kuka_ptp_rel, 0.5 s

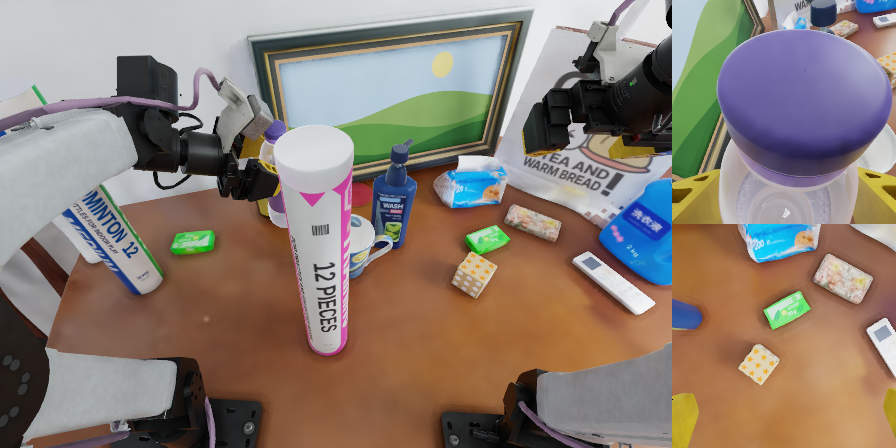R joints -13 78 97 -84 -5 -11, 276 -280 298, 44 -1 -90, -2 -100 0, 94. L joints 6 73 59 -36 55 54, 315 126 240, 45 -78 -44, -89 -43 -15, 62. Camera -89 5 540, 68 5 -73, 5 -100 -2

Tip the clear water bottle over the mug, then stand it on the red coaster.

L: PTP_REL {A1 -7.46, A2 1.45, A3 0.15, A4 9.96, A5 -3.57, A6 10.28}
L: GRIP(20.5)
